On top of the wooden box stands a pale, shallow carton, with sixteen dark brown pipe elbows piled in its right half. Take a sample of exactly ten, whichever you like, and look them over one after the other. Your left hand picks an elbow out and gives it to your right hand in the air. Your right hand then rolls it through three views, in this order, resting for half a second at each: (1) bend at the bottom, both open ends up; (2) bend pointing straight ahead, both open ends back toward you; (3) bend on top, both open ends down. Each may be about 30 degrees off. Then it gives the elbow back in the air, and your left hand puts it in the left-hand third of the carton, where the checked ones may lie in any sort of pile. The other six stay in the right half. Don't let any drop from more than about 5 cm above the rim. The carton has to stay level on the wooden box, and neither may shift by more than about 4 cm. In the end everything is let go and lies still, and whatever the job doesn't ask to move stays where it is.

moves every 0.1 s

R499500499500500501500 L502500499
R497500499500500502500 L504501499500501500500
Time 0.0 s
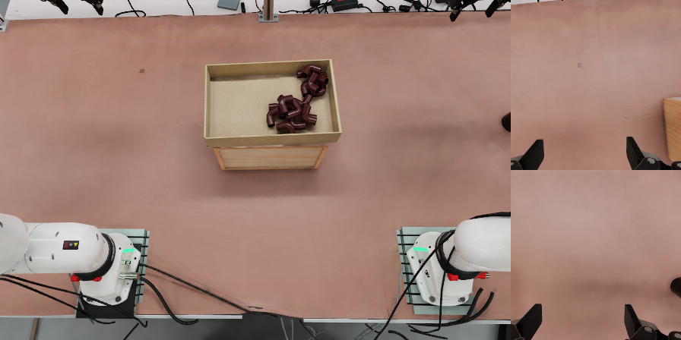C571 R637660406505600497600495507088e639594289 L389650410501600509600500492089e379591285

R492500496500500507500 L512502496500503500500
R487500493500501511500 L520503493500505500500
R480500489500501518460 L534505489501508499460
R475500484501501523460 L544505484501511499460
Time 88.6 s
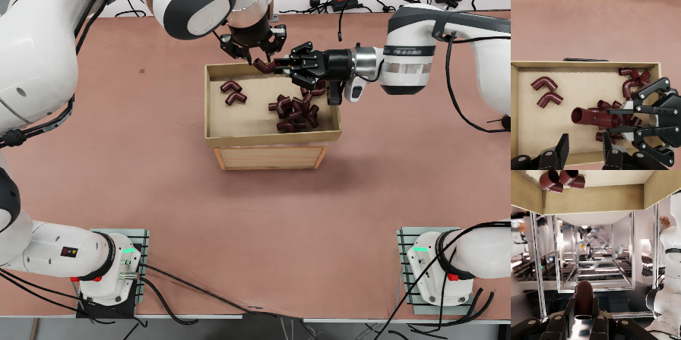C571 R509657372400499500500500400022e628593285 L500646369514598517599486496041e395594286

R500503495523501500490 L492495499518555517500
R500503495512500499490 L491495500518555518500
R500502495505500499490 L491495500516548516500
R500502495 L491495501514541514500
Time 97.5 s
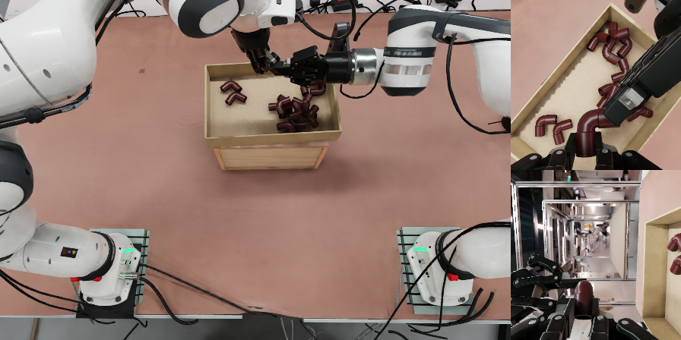C571 R509657371400499501499600500022e628593284 L500657372510599508568499426025e397597295

L497503501502500500475
R499498500 L496502501502500501478
R499497499 L495501500502500501478
R498496499 L495500500501500501478
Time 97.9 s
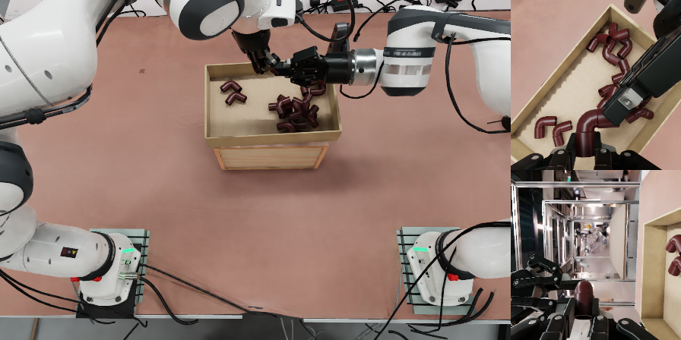C571 R509658371400500501500600500022e628593285 L500658372511599509568500426023e397597295

R498496499 L495500500
R499497499 L496500500
R500498499 L497501500
L497502500
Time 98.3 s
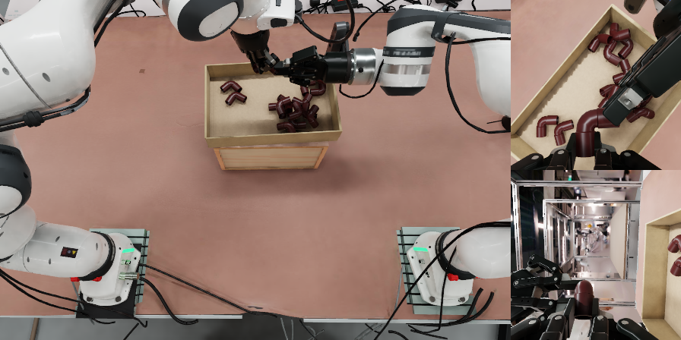C571 R509658371400499501499600501022e628593285 L500658372510599510568500426023e396597294

L497502500
L498502500
L498502500
L498502500
L498502500
L498502500
L498502500
L498502500
L498502500
L498502500
L498502500
L498502500
L498502500
R501499500500500500518 L498502500
R501499500500500500518 L498502500
R501499500500500500518 L498502500
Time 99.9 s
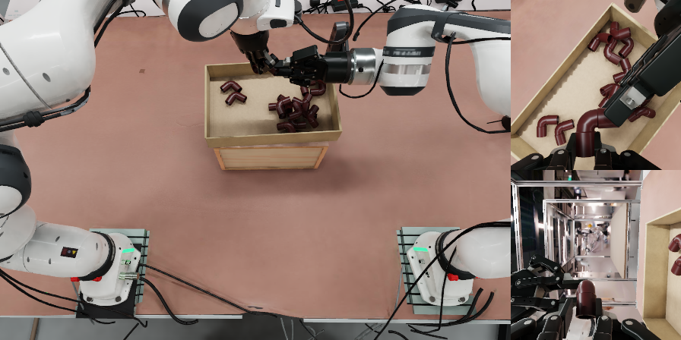C571 R509657371400499501499600500029e628593285 L500658372510599510567501426023e396597294

R501500500501500500511
R501502499 L502496499
R501502499 L503496499
R500502499 L503496499
R500502499 L503496499
R500502499 L503496499
R500502499 L503496499
R500502499 L503496499
R502503499 L503496499
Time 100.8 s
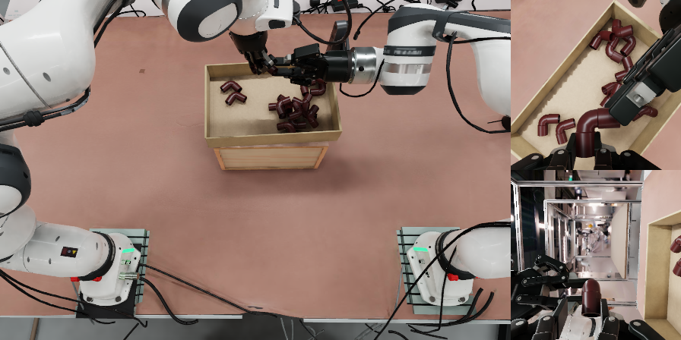C571 R509656371400499501499600501040e628593284 L499659372510599510567501426023e396597294

R503503499 L502497499
R515504499 L501499500
R526504498 L499501501501499499490
R545503497 L487516499504498499490
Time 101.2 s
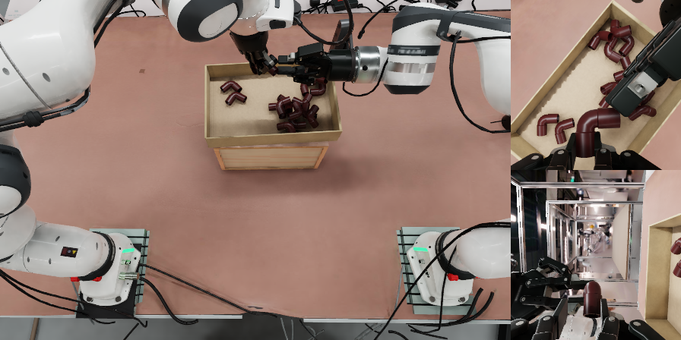C571 R512656372400498501498600501040e629593283 L499659372510599510567501426023e396596292

R560502496 L475530497507497498490
R576497496 L459550494510496497490
R585492495 L444563490511495498490
R591489494498500498500 L435571489513494499490
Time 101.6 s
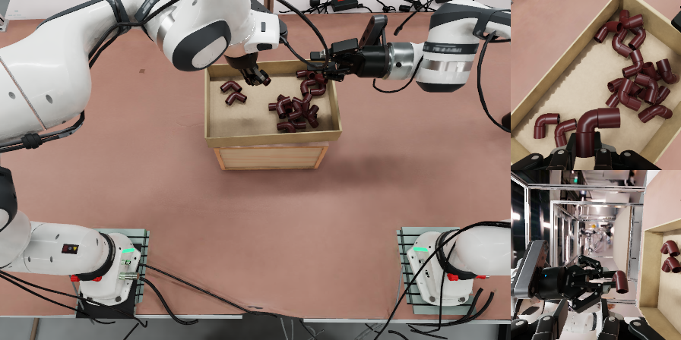C571 R533653372400497501497600503040e634591277 L492672371513598516569503428023e393593284

R593487493497500497500 L433573489513494499490
R587488492497500497500 L448560491511495499490
R581490493497499497500 L463545493509496498490
R557495493497499498500 L479525496506498498490
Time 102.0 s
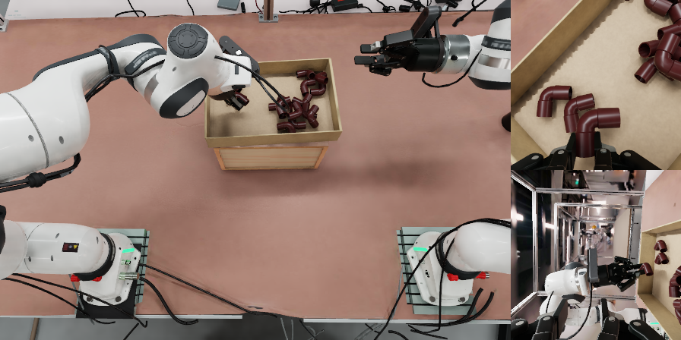C571 R560647372400497502497600504040e639590268 L479692369512596525571509431023e391591272

R537501495497499498500 L490512499504498498490
R516506496497499497500 L495502501502498498490
R504509496496498497500 L497497502502498498490
R500509496496498497500 L498496502502498498490
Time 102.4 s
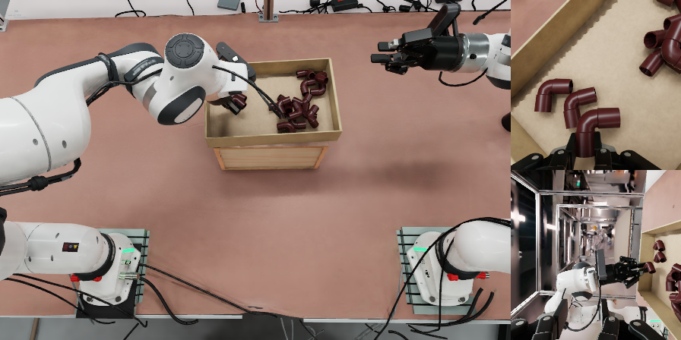C571 R567646371400497502497600503040e640590266 L477694368512596526572510431023e391591271

R500508496497498497500 L498496502502498498490
R500509497497499497500 L498496502502498498490
R500508497497499497500 L499496502502498498490
R500507498497499498500 L498500500
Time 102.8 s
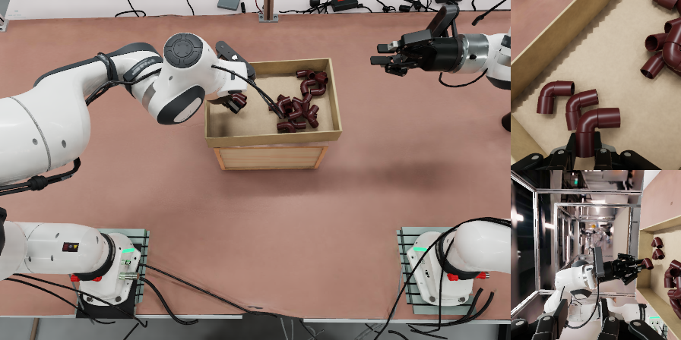C571 R567647370400498501498600502040e640590266 L477694369513595527572510431023e391591271

R501505500 L498504499
R501504501 L498513497
R501502502 L499521498
R500501502 L500521498
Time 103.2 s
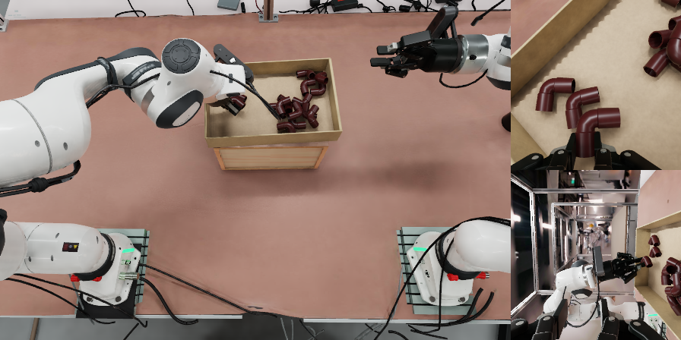C571 R567648370400499500499600500040e640590266 L476696369513595528573510432023e391591270

L501520499
L503514501
L505510502
L506507503500501500514
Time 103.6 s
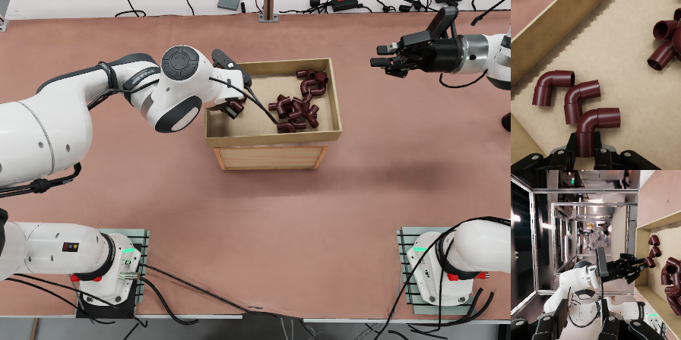C571 R567648370400499500499600500040e640590266 L475699368513595528574510433023e391591271

L507507503500501500513
L506507503500501500513
L506507502500501500508
L506506502
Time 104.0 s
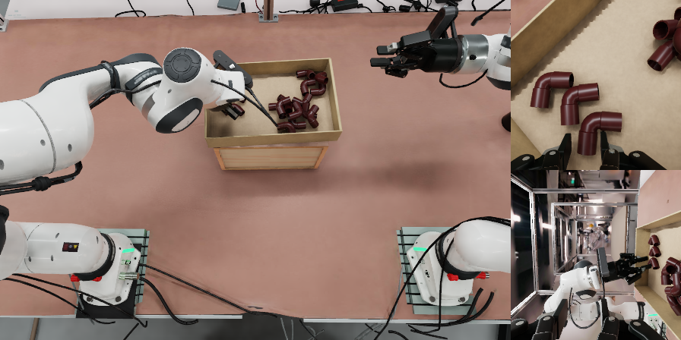C571 R567648370400499500499600500040e640590266 L476700368513595529573510433036e391591272

L504503502
L503500502
L502498502
L502496502
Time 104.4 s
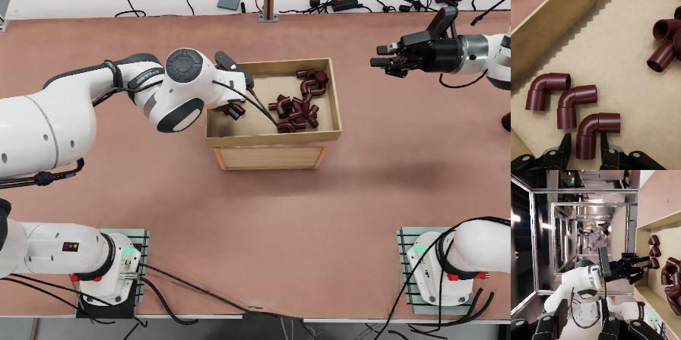C571 R567648370400499500499600500040e640590266 L477701369514595528573510432036e392591274

L501497500
hold
L499499499
L498498499
L503487499498504503500
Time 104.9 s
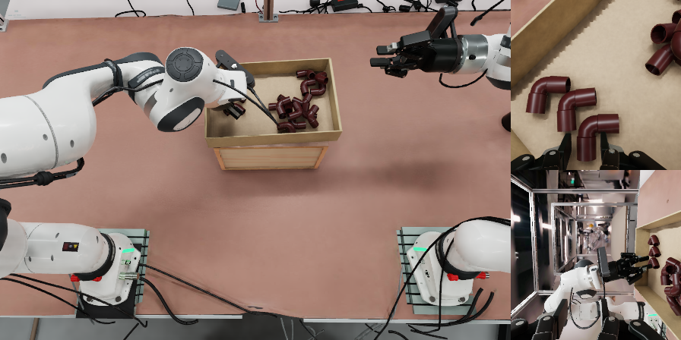C571 R567648370400499500499600500040e640590267 L477700369514595528573510432036e392591274

L508475499498508505500
L531456499496522510500
L552443498493535513500
L572445497490544515500
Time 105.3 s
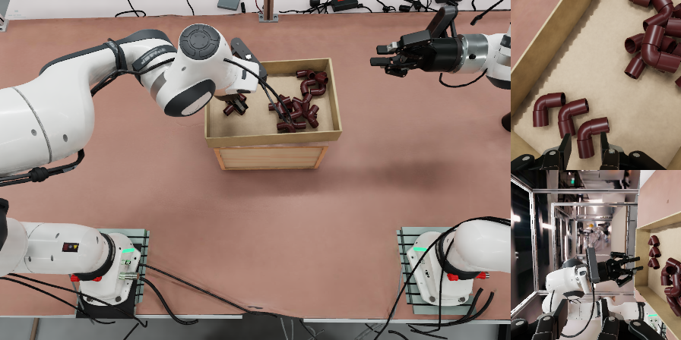C571 R567648370400499500499600500040e640590267 L484687368507597524556516419036e393592277

L584454499487548514500
L576477502486543511505
L564497504485537508505
L543510505487525504505
